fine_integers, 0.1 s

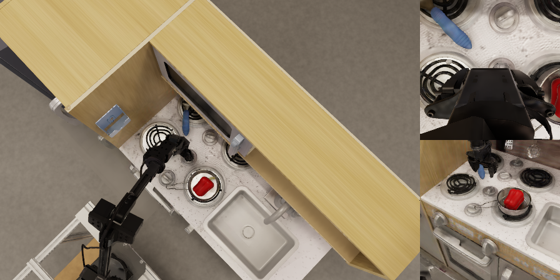R 389 112 146, 27 0 -96, -1 -100 0, 50. Camera 308 -80 1285, 13 13 -98, 70 -72 0
38864,11238,14558,31105,-80,4238,4968

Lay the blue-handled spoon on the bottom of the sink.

39321,11935,14400,31308,573,4080,5048
